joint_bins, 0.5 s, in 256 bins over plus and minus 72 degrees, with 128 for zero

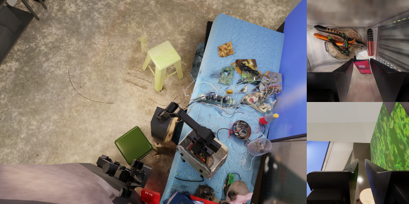R joints 0 4 51 -1 0 0, 46 -229 521, 69 0 73, 1 -100 -1, 13. L joints -19 96 91 -76 8 93, 308 98 176, 10 -18 -98, -91 38 -17, 32. Camera 72 -128 1578, -11 27 -96, 92 38 0

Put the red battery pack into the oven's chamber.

128 128 128 128 128 128 43 128 142 123 135 127 129 83
